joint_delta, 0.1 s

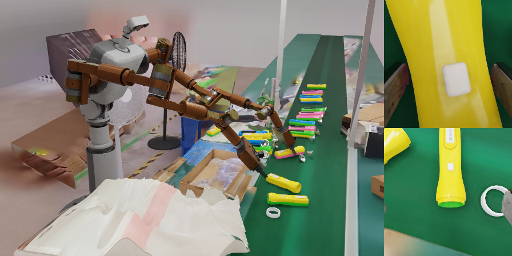R joints 24 61 -15 -65 57 39 61, 756 -205 137, 64 19 -74, 28 -96 0, 73. L joints -5 87 -69 -19 -7 58 -57, 829 342 12, 48 11 -87, 46 -88 15, 51. Camera 966 -1681 861, -32 88 -34, 94 34 0

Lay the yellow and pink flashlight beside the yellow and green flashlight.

R500500500500500500500501 L499500505503495496499477
